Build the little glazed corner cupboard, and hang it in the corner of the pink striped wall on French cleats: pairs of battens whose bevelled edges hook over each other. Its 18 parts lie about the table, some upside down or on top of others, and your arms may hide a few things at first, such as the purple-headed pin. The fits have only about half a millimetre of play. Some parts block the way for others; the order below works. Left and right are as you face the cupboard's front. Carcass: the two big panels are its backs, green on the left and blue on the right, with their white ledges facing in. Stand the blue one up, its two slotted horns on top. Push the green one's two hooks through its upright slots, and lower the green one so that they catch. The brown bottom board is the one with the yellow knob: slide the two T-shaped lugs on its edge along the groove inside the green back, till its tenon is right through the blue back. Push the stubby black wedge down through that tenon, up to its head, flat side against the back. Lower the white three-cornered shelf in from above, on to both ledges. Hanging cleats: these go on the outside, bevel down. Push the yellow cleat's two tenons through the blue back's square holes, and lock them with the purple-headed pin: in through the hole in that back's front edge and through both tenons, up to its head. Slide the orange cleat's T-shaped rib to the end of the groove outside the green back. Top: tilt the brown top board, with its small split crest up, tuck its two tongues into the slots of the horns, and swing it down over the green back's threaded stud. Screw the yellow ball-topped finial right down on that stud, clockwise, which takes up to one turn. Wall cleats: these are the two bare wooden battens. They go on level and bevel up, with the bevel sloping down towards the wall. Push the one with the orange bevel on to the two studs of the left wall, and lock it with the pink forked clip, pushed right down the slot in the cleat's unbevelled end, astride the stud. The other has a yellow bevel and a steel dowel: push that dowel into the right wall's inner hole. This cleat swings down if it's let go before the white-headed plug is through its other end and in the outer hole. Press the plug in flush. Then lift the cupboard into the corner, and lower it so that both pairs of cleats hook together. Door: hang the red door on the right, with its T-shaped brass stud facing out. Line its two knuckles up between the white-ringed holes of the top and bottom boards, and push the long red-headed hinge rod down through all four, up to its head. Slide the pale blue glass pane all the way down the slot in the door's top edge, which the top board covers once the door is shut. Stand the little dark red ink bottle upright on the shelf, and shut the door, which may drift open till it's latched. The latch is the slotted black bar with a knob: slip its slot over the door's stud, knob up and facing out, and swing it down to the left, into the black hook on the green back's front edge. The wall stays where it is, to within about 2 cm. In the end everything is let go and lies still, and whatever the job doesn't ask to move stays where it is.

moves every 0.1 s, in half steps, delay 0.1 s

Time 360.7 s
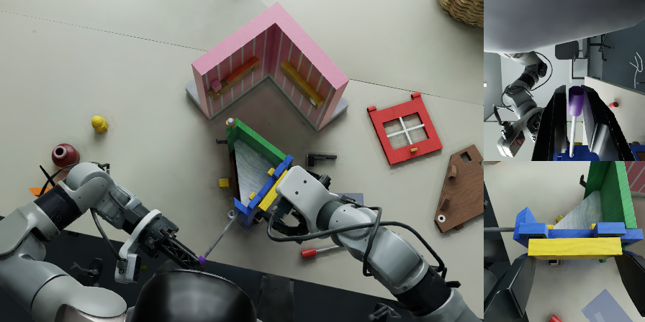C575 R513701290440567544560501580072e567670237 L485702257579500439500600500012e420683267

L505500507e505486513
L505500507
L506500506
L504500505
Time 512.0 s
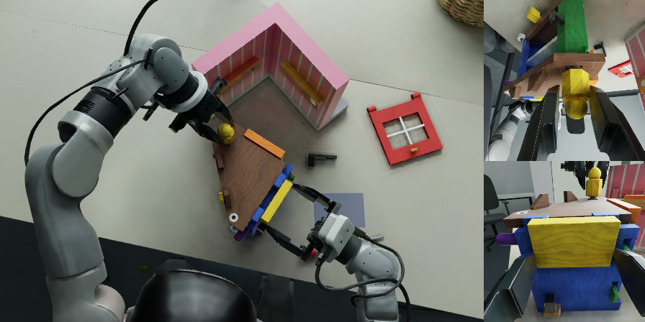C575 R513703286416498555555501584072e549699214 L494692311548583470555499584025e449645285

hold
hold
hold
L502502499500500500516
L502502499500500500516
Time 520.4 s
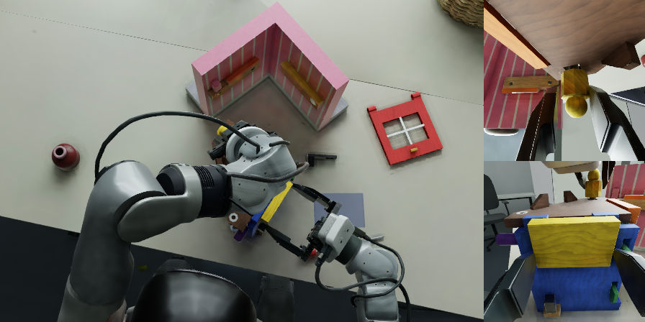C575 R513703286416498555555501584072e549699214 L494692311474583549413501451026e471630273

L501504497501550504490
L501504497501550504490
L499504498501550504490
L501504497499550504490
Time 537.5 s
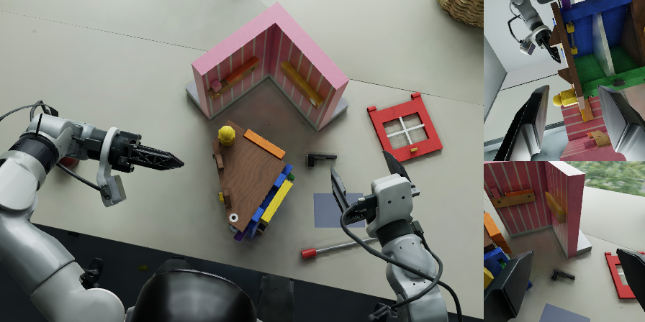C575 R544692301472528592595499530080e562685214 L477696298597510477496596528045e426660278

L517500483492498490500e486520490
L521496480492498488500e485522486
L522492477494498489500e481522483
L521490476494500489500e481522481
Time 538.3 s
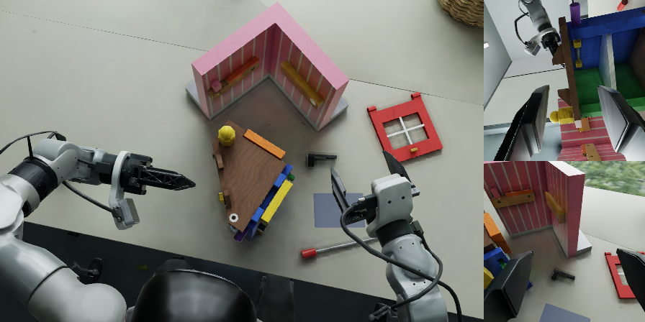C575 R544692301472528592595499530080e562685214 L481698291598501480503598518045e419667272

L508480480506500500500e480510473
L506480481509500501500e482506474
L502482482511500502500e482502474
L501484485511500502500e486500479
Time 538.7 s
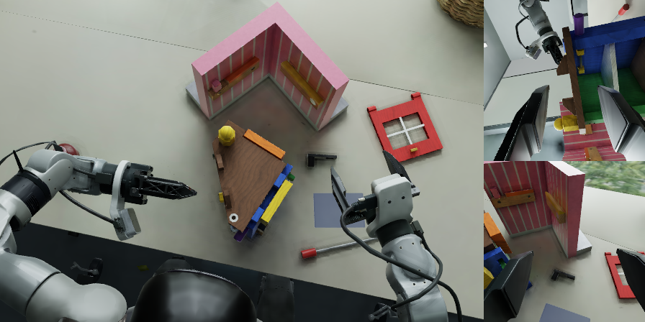C575 R544692301472528592595499530080e562685214 L482697287598503482501598520045e416669267

L502486487510502503500e490500482
L501488491508502504500e493500487
L502492493e495500491
L501494497e496498495
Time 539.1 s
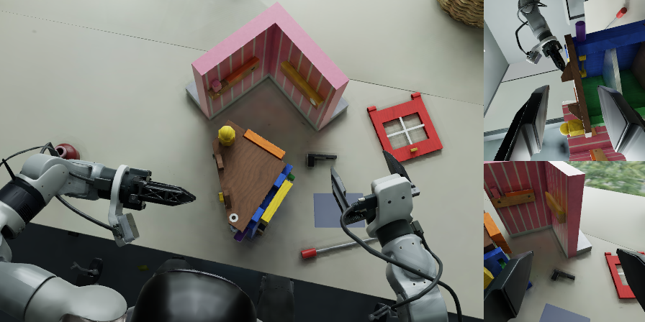C575 R544692301472528592595499530080e562685214 L482696285598506481499597523045e414670265

L501496497
L499496498
L499496498
hold
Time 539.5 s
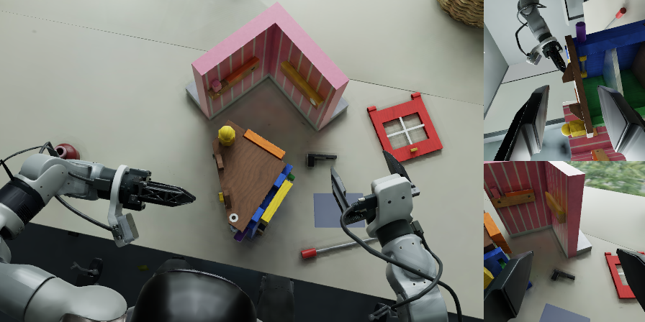C575 R544692301472528592595499530080e562685214 L482695285598506481498597524045e414670264

hold
L506498504497496497500e500504500
L519502519486486496500e503516503
L533506533473478495500e509532507
L540508541464472494500e514542510
L537508538462476494500e513540508
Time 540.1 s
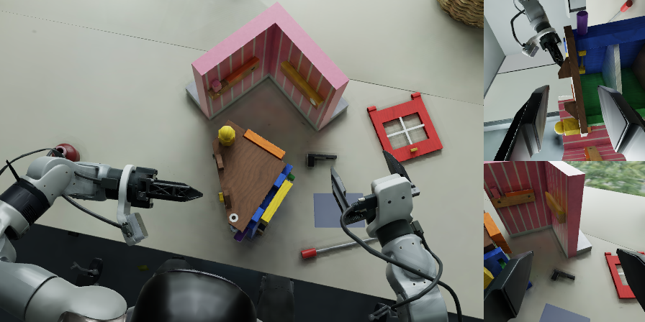C575 R544692301472528592595499530080e562685214 L486697289600503491498599512045e415673265

L525504529471482495500e510528505
L512500517484490497500e506514504
L503498508493496498500
L503498503
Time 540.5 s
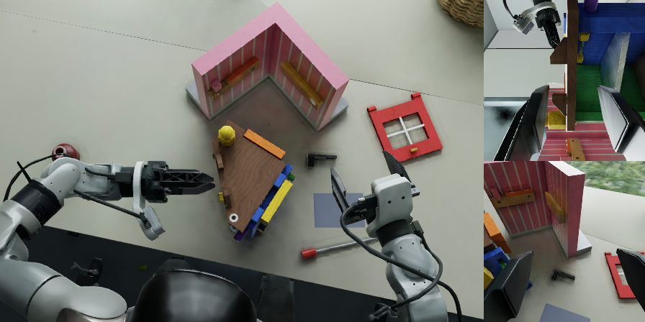C575 R544692301472528592595499530080e562685214 L489698292600501498499600500045e416677266

hold
hold
hold
hold
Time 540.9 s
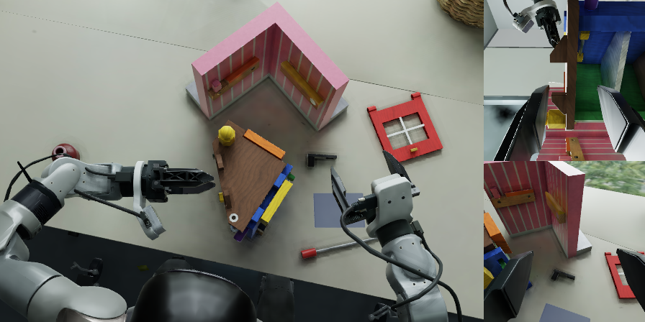C575 R544692301472528592595499530080e562685214 L489698292600500498500600500045e416678266

hold
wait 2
L516500498
L532502499
L544500497
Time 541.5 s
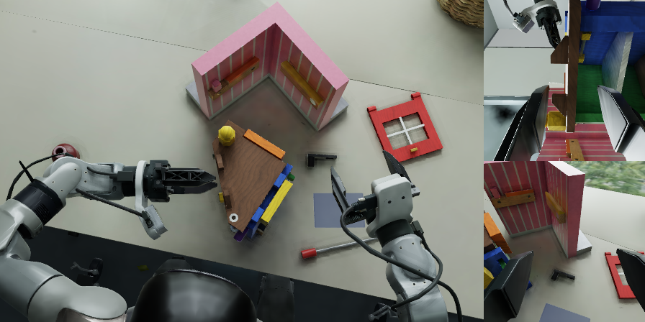C575 R544692301472528592595499530080e562685214 L492697292600500498500600499045e417678267

L540500499
L530498500
L525498500
L523498498
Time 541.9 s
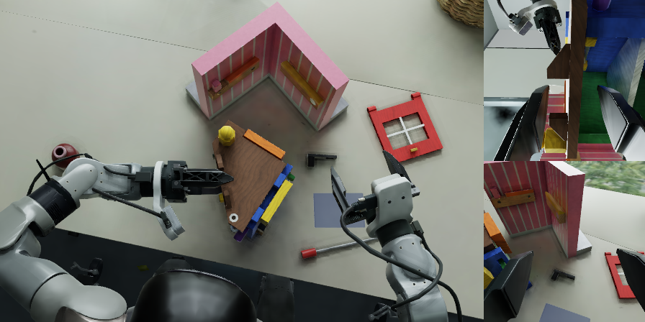C575 R544692301472528592595499530080e562685214 L498697292600500498500600499045e419681268

L520498497
L516500498
L516500498
L512498498
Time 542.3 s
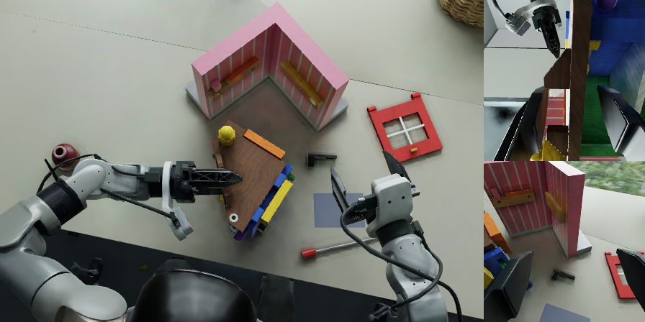C575 R544692301472528592595499530080e562685214 L501698292600500498500600499045e421682269

L512498498
L515498499
L512498498
L506498498
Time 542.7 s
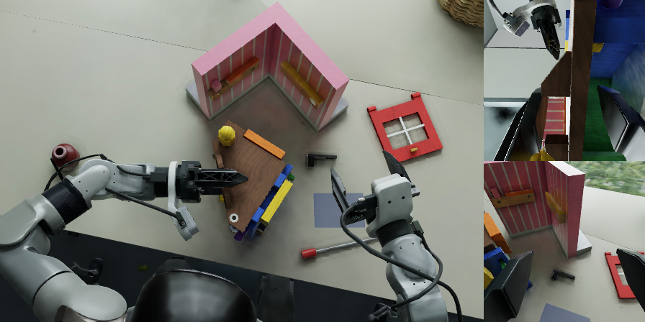C575 R544692301472528592595499530080e562685214 L503698292600500498500600499045e421683269

hold
hold
hold
L501500497500500500460
L500500500500500500460
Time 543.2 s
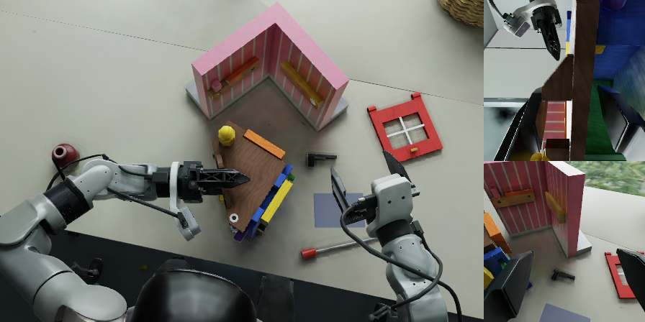C575 R544692301472528592595499530080e562685214 L503697292600500498500600499038e422683270

L499502498500500500468
L500502500500500500488
L500502500501500502490
L500502500501500502490
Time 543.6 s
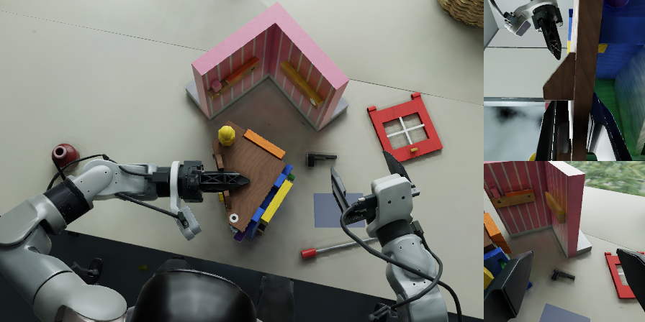C575 R544692301472528592595499530080e562685214 L503697292600500499500600500010e422683270

L500502500500500500490
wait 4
L500488500
L499474498
L503456508500492500490
L505440515501484497490
L511440530501470491490
L517444541502460487490
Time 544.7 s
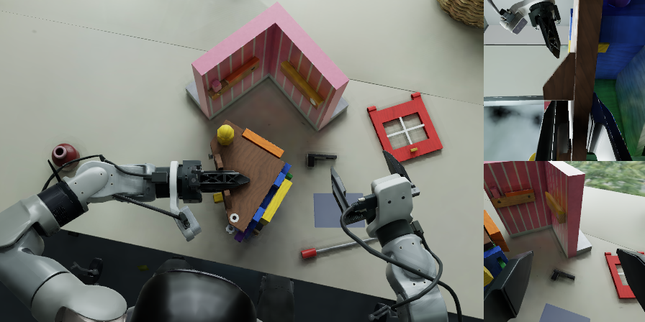C575 R544692301472528592595499530080e562685214 L503694293600506506494600498010e420681268

L520448544504458486490
L518450545506456487490
L516448545507456489490
L513448544509456490490
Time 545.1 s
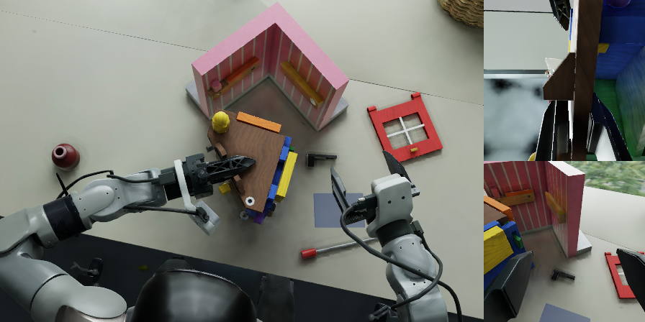C575 R544692301472528592595499530080e562685214 L506691301595505532496600495010e420684267

L513448544511456490490
L511448543511456490490
L511454543510456492490
L508454542513456493490
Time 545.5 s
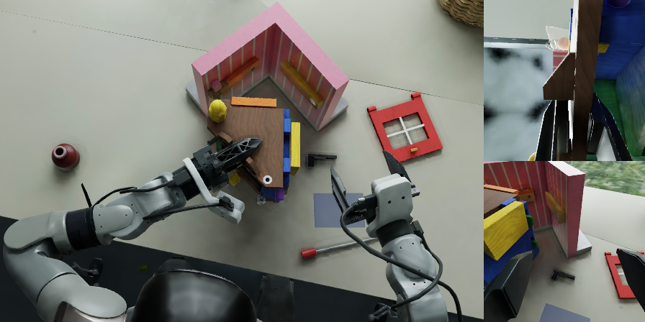C575 R544692301472528592595499530080e562685214 L508689307585505552498600494010e425690268

L508454542514456493490
L506456542514454493490
L505460543514454493490
L503464544514452493490
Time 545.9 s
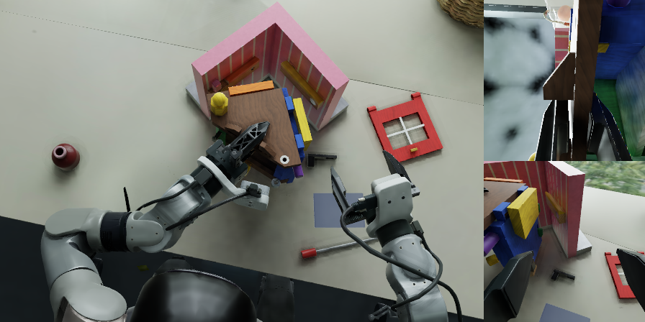C575 R544692301472528592595499530080e562685214 L512687315567507574498600493010e439695273

L501468540514456493490
L502470535515462495490
L501470527515470495490
L501470521517476494490
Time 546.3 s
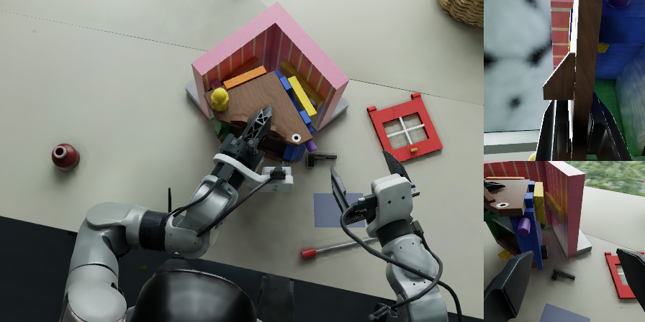C575 R544692301472528592595499530080e562685214 L512688321550508586498600492010e450697275

L503468516517480494490
L505468515517482494490
L507466513517484494490
L505466513517486494490
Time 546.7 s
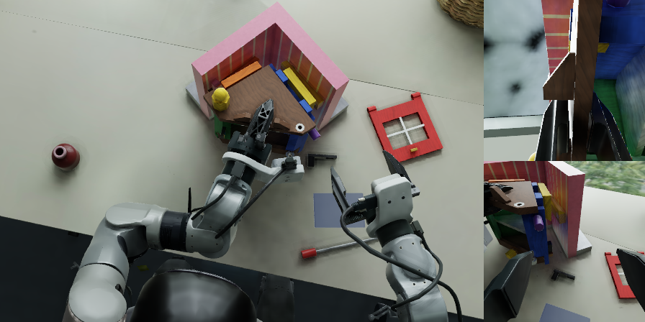C575 R544692301472528592595499530080e562685214 L512690324539508592498600492010e456698275

L505464509517490494490e526506491
L505460502519494493490e516506492
L504454501519498493490
L504454499519500493490
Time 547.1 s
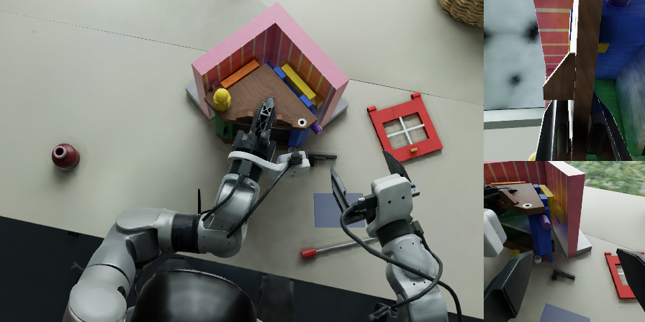C575 R544692301472528592595499530080e562685214 L513691326533508594498600492010e460699273

L506456498516502492490
L506454498516502492490
L505462496515502495490
L503474497509500497490
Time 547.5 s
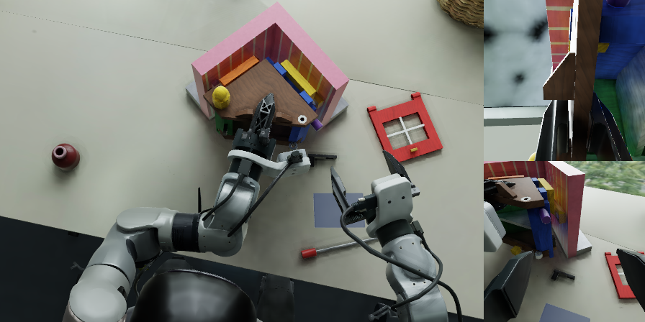C575 R544692301472528592595499530080e562685214 L513688326533503594500600496010e460699273

L501490497
L502496499
L502502499
hold
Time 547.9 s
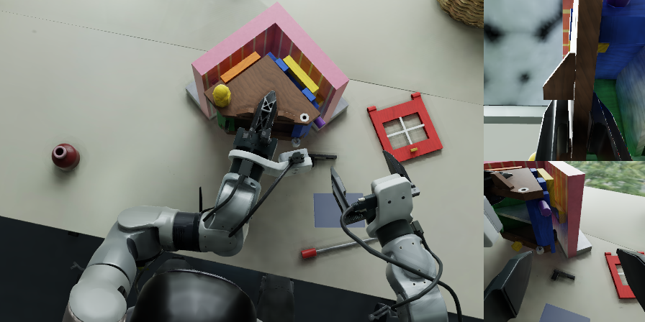C575 R544692301472528592595499530080e562685214 L513685326533500594501600500010e461698274

hold
hold
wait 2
L499496504504500499490
L497492510506500498490
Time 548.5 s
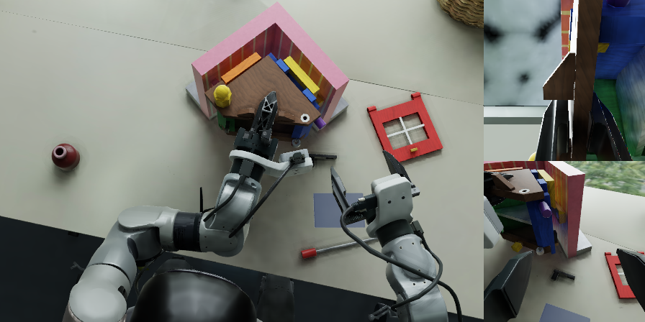C575 R544692301472528592595499530080e562685214 L513685326533500594501600500010e461698274

L499494515
L498502520
L498504518
L500502517
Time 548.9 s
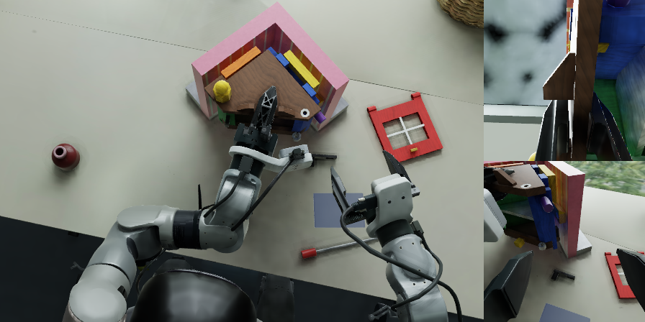C575 R544692301472528592595499530080e562685214 L513685328533497594502600502010e461698274

L500500517
L500500517
L500502511
L500500506
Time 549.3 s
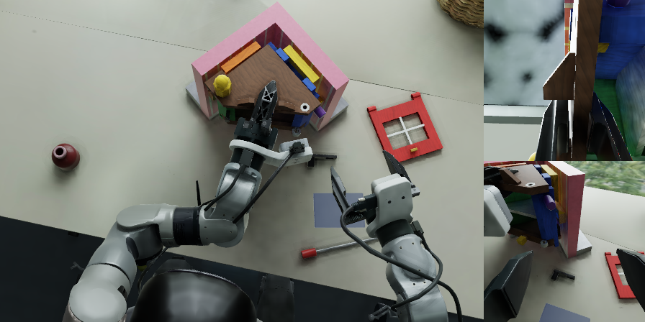C575 R544692301472528592595499530080e562685214 L513685330533498594501600502010e461698274

hold
hold
hold
hold
hold
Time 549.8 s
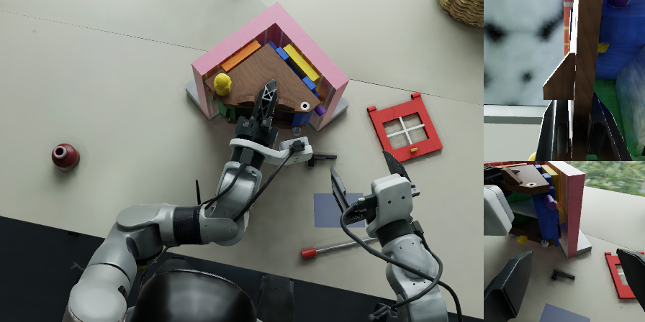C575 R544692301472528592595499530080e562685214 L513685330533498594502600502010e461698274

hold
hold
L501504502
L503508501501502502490
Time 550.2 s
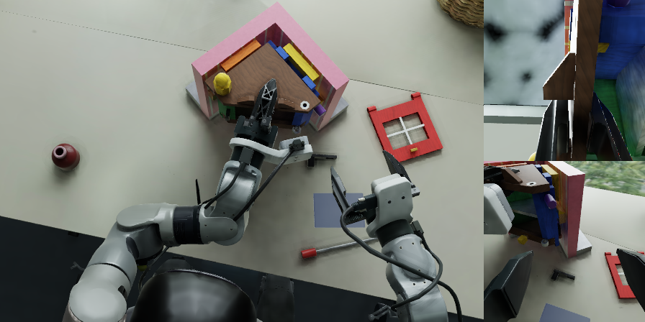C575 R544692301472528592595499530080e562685214 L513685331533497594502600502010e461698274

L501512504
L501518504
L498520505
L498520505
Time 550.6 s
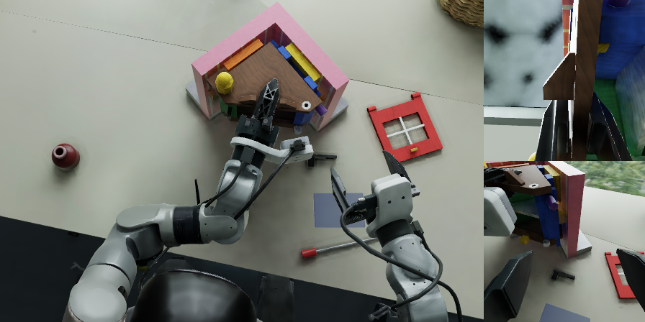C575 R544692301472528592595499530080e562685214 L514686331534497594501600503010e461698274

L499518503
L498520501
L500516500
L500514500
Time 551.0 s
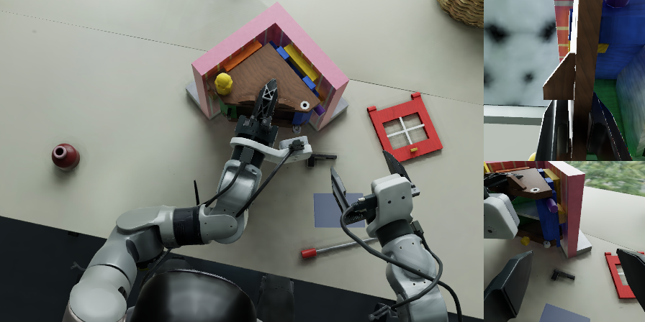C575 R544692301472528592595499530080e562685214 L514688331534497594502600503010e461699273

L500508500
L499508498
L499508498
L499508498
L500506500
L500506500
L500506500
L500506500
L500506500
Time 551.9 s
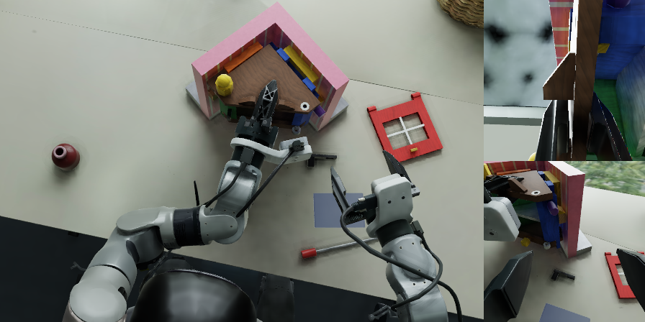C575 R544692301472528592595499530080e562685214 L514688331534497594502600503010e461699272

L500504500
L500504500
L500504500
L500504500
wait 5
L500502500500500500536
L500502500500500500536
L500502500500500500528
L498502501500500500508
hold
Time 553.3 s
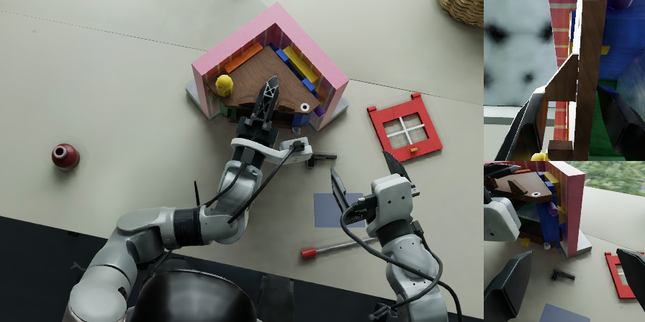C575 R544692301472528592595499530080e562685214 L514688331534496594502600503044e461699272

hold
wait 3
L493500481
L485500463
L484496448
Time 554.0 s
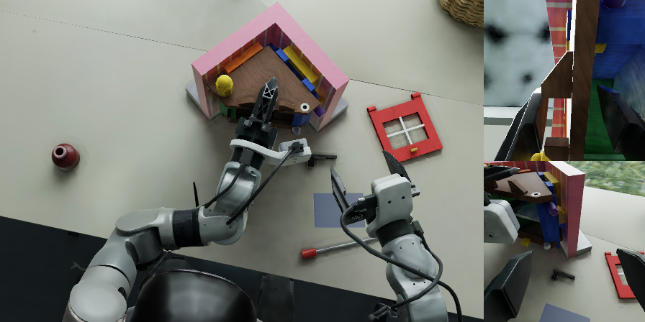C575 R544692301472528592595499530080e562685214 L513689329534498594501600502044e460700272

L487494452
L490494459
L493496475
L496498478
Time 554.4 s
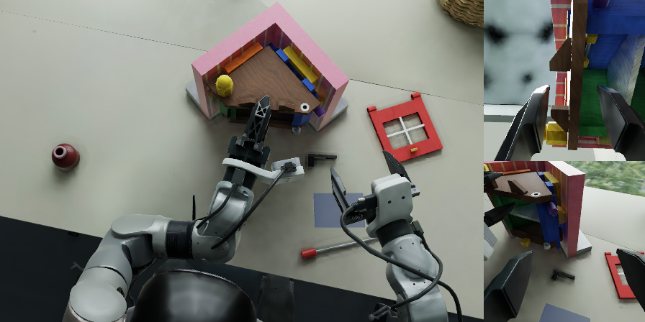C575 R544692301472528592595499530080e562685214 L511689323534497594501600503044e457701271

L495500480e498512484
L495500480e498514482
L496496482
L496492482
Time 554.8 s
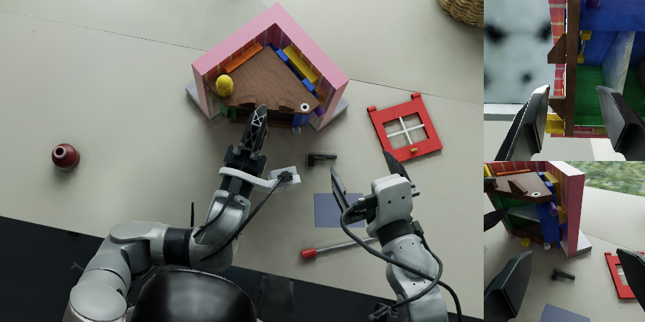C575 R544692301472528592595499530080e562685214 L509689320534497594501600502044e456703268

L495496480
L498498484
L499498490
L500500494
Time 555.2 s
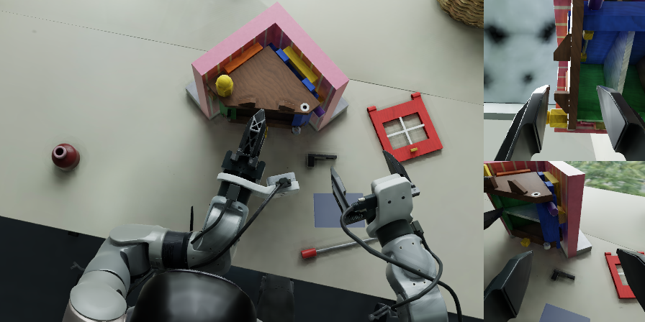C575 R544692301472528592595499530080e562685214 L509689318534497594501600503044e456704268

L501502496
L502502495
L501500496
L501500497
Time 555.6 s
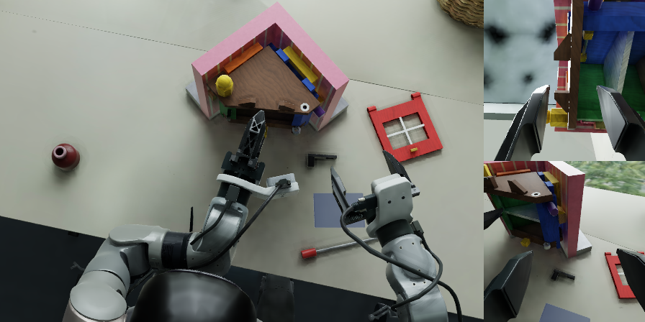C575 R544692301472528592595499530080e562685214 L509689317534496594501600503044e456704267

hold
hold
hold
L489478500501504497535
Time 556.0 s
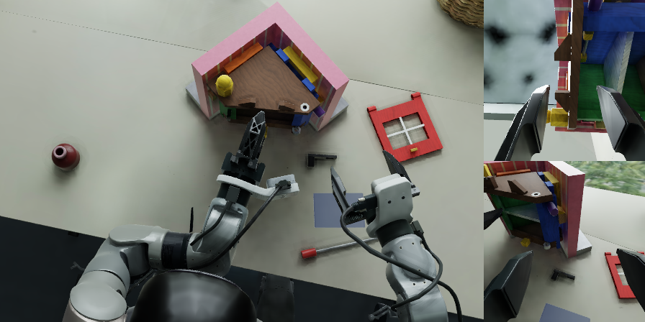C575 R544692301472528592595499530080e562685214 L509689317534496594501600503044e455703268

L477458500504508494535
L466436499509512490523
L461428499510514486505
L455432499508518487500
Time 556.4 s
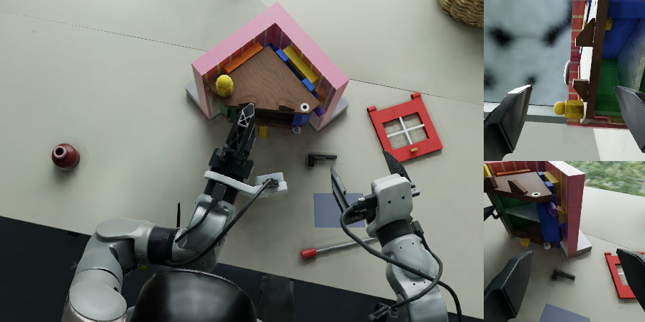C575 R544692301472528592595499530080e562685214 L504682317538492592504600507078e450701270

L448434497510520486500
L439444496511522483500
L434456494510524481500
L430468493509522484500
